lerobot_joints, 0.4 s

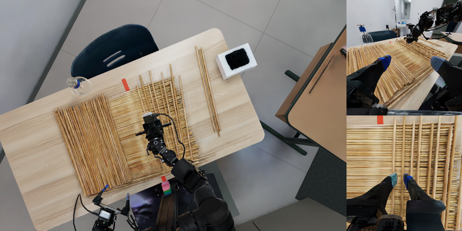R joints 24 -4 -29 46 20 -28 -25, 390 -62 43, 64 -6 -77, -9 -100 0, 13. L joints 27 -28 -4 55 25 -36 -83, 151 188 135, 72 -70 3, -70 -72 3, 91. Camera 314 -139 1356, 4 -2 -100, -39 -92 0
{"right_j1.pos": 24.2, "right_j2.pos": -3.6, "right_j3.pos": -29.3, "right_j4.pos": 46.0, "right_j5.pos": 20.5, "right_j6.pos": -28.3, "right_j7.pos": -24.9, "right_grip.pos": 14, "left_j1.pos": 26.5, "left_j2.pos": -27.7, "left_j3.pos": -3.6, "left_j4.pos": 54.5, "left_j5.pos": 25.0, "left_j6.pos": -36.0, "left_j7.pos": -83.3, "left_grip.pos": 100}

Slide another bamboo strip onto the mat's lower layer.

{"right_j1.pos": 24.8, "right_j2.pos": -3.4, "right_j3.pos": -30.2, "right_j4.pos": 43.3, "right_j5.pos": 23.3, "right_j6.pos": -27.8, "right_j7.pos": -22.2, "right_grip.pos": 13, "left_j1.pos": 26.5, "left_j2.pos": -27.7, "left_j3.pos": -3.6, "left_j4.pos": 54.5, "left_j5.pos": 25.0, "left_j6.pos": -36.0, "left_j7.pos": -83.3, "left_grip.pos": 100}
